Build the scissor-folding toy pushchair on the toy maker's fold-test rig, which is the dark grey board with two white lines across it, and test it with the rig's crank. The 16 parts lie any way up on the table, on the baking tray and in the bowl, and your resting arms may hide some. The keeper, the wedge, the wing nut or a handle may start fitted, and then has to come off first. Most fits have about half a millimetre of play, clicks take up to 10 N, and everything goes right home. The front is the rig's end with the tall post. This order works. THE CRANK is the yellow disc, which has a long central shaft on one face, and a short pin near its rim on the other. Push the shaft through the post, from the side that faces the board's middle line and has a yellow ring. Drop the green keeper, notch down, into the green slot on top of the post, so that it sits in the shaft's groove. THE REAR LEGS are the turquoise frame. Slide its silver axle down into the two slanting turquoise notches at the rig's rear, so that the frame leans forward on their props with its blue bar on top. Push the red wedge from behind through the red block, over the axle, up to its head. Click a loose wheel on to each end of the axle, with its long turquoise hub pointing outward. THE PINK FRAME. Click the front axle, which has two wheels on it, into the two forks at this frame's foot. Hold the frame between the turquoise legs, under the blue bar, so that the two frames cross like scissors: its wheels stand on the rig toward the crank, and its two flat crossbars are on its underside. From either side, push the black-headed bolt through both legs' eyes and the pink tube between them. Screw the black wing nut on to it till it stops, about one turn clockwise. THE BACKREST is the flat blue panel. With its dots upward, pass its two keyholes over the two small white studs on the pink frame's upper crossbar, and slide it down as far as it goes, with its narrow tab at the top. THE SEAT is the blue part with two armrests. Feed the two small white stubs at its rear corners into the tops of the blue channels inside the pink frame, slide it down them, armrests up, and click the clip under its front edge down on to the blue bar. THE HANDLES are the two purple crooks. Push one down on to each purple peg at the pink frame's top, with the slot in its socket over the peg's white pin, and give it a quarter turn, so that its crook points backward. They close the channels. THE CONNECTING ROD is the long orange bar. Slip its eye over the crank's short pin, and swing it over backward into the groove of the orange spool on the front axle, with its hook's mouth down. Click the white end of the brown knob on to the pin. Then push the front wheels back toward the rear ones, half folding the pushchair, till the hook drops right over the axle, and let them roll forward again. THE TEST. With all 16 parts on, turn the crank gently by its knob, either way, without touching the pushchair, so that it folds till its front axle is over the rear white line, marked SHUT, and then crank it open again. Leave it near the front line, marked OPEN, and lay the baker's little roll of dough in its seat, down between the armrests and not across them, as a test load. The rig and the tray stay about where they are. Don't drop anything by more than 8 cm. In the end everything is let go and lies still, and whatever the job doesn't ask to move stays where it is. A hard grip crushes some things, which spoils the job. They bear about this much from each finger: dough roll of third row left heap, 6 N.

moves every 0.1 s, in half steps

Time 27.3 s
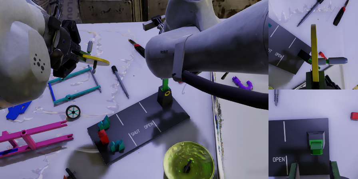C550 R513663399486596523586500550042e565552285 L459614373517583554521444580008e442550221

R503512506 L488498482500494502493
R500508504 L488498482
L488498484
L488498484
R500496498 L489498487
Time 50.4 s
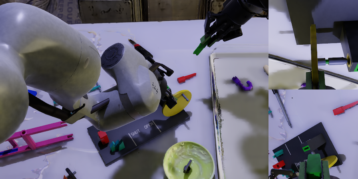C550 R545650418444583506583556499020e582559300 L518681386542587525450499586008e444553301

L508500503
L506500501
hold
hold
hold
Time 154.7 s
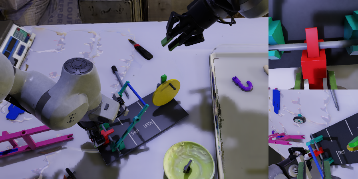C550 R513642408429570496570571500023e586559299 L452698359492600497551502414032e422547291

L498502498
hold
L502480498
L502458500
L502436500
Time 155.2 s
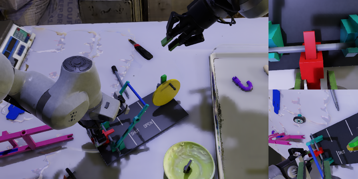C550 R513642408429570496570571500023e586559299 L454696359495600496552499414032e424546289

L492422501
L484438498503502510500
L476460495502504514500
L477480493502502514500
L485490494501502508500
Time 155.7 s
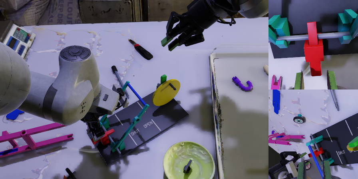C550 R513642408429570496570571500023e586559299 L453688359492600498551502414032e437543278

L492494497
L498494500
L498492504
L496492504
L496494504
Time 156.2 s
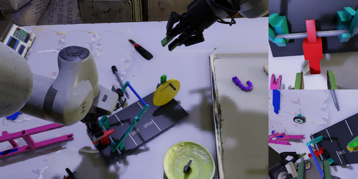C550 R513642408429570496570571500023e586559299 L453688359493600497551501414032e438542277

L498494504
L500496502
L504498502
L506498501
L506500501
L506500501
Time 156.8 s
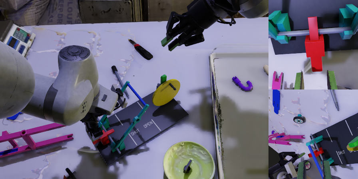C550 R513642408429570496570571500023e586559299 L452687359491600497550502414032e440542277

L506500501
L504500502
hold
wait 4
L493480511497510492509
L485458522496522485509
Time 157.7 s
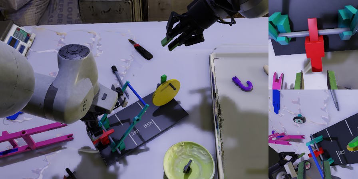C550 R513642408429570496570571500023e586559299 L453686359494600496549500413037e439542277

L466442548495544475509
L444432568496562469500
L436444579494572465500
L438460583493576459500
L448488586490576450500
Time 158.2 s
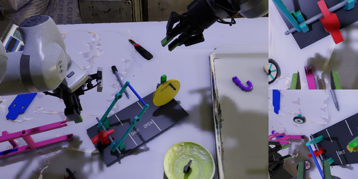C550 R513642408429570496570571500023e586559299 L443676369506599492515491402041e436542277

L449510589486578446500
L445530594486580444500
L444542600487580442500e294620643
L445556604487580442500e315650647
L445566604486580444500
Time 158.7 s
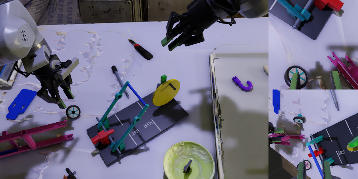C550 R513642408429570496570571500023e586559299 L429677384528592472457487411041e405557298

L448584603488578448500
L449598605488578450500
L457604590491564459500
L465604576494550467500
L480578554496530479500
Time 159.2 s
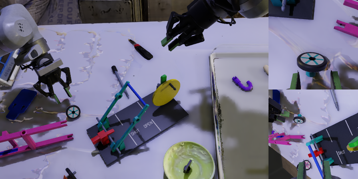C550 R513642408429570496570571500023e586559299 L421692398535580452422497438041e392586320

L486546535499516488500
L489520521503508494500
L486504512504506498500
L485500506504506500500
L487502505
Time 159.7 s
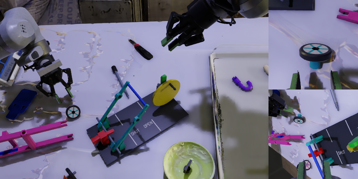C550 R513642408429570496570571500023e586559299 L420695401536579450419500441041e393594325

L494504501
L500506502
L502506500
L502506500
L502506500
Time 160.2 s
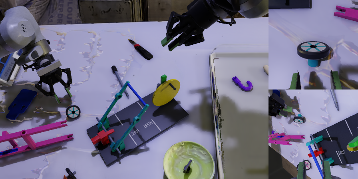C550 R513642408429570496570571500023e586559299 L420696401535580450418500443041e393594325

L502504500
hold
hold
hold
hold
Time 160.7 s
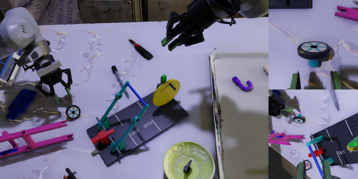C550 R513642408429570496570571500023e586559299 L420696401535579450418500442041e392595325

hold
hold
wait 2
L509516491500506502500
L518532482502512502500
L525544475502514502500
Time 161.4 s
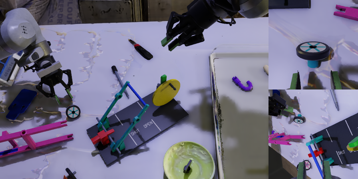C550 R513642408429570496570571500023e586559299 L420698401534579450417500444041e392596325

L530554469502512502500
L528552467502508502500
L524548469
L513532475
L504520482
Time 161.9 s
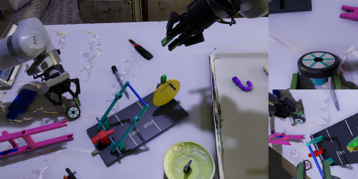C550 R513642408429570496570571500023e586559299 L425705397532579448415501448041e392597325

L497510488
L493506489
L493506489
L495506489
L495504489
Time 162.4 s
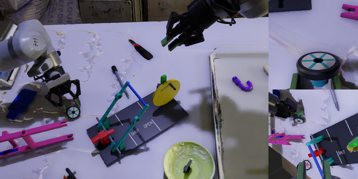C550 R513642408429570496570571500023e586559299 L425707396533579449415501448041e392597325

L495500489
L495494493
L496492496
L498492498
L500496500
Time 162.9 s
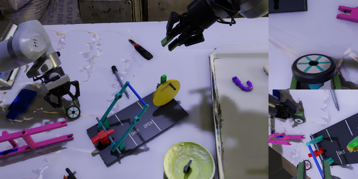C550 R513642408429570496570571500023e586559299 L424706395531580449414500448041e392595325

hold
L504502502
L504504502
L506502503
L506502503
L506502503
L506502503
L506502503
L506502503
L506502503
L506502503
L506500503
L504500502
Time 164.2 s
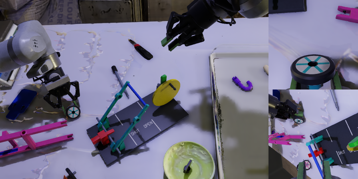C550 R513642408429570496570571500023e586559299 L424706395531580449414500448041e392595324

L504498504
L502498504
L502498504
L500498504
L500498504
L500498504500500500460
L500498504500500500460
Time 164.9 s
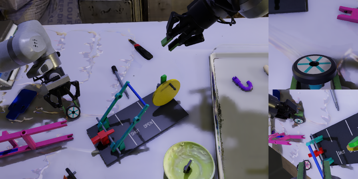C550 R513642408429570496570571500023e586559299 L425706395531580449415500448033e392595324

L500500502500500500460
L500500500500500500475
L500500498500500500483
L500500498500500500483
L500500498500500500483
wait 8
L500478498
L500456498
L512438497512498501490
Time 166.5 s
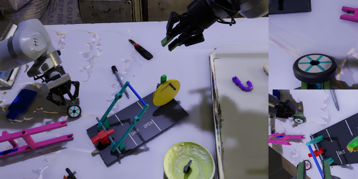C550 R513642408429570496570571500023e586559299 L426705396532580449415501448018e392595324

L519424494523496507490
L534442486545492513490
L546466471560488519490
L554490452568488524490
L552504436569488526490
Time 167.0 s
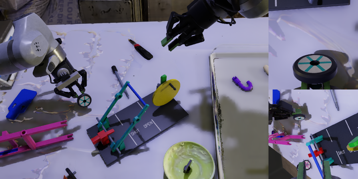C550 R513642408429570496570571500023e586559299 L437698403533593482419519445018e390578314

L545510427565490528490
L543508427561490527490
L529502425540494523490
L514496429522498519490
L496490451510500517490
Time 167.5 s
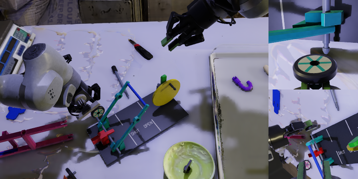C550 R513642408429570496570571500023e586559299 L449700392526596511420528447018e397564305

L483488476506500515490
L479490489507500513490
L479492493505500511490
L483494494505500511490
L483494492505500511490
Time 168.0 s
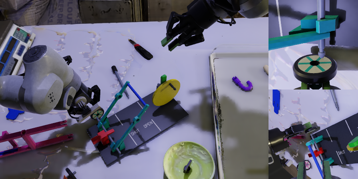C550 R513642408429570496570571500023e586559299 L448700391525596512420527447018e399562304

L487494492503500508490
L491492493501500508490
L494494497
L496496500
hold
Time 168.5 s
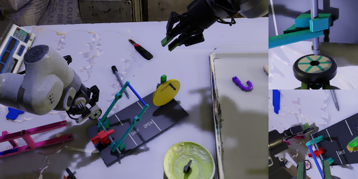C550 R513642408429570496570571500023e586559299 L446698390520597514418524447018e402559302

hold
L500506500
L502506500
L504504500
L504504500
L504504500
L504504500
L504504500
L504504500
